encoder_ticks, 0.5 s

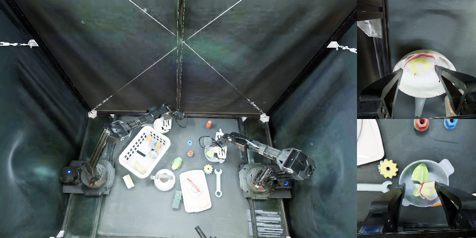R joints -40 -12 43 16 47 -49, 151 -216 93, -2 28 -96, 100 0 -2, 55. L joints 41 40 -20 6 68 27, 356 90 26, 9 3 -100, -98 -17 -10, 60. Camera -228 1 1248, 45 0 -89, 2 -100 1
1590,1914,2539,2232,2586,1494,55,2513,2502,1823,2118,2818,2356,60

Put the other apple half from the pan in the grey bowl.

1590,1914,2539,2232,2586,1494,56,2511,2512,1816,2119,2818,2357,61
